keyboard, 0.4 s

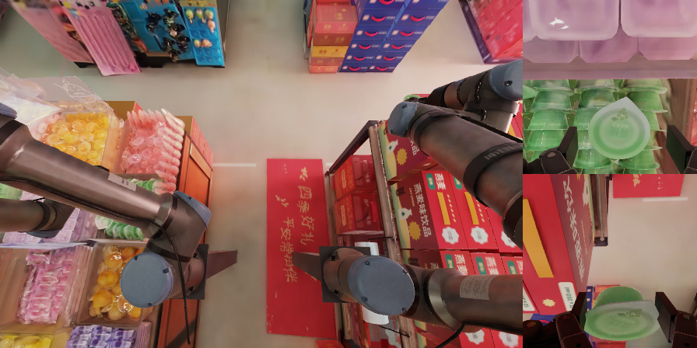R 491 625 432, 3 91 42, -100 2 5, 60. L -670 907 239, 0 100 0, 1 0 100, 77. Camera 1017, -2 95 32, 100 2 0

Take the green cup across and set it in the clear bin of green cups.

R> a157 r7 w32 q29 j1 x15 L> x1
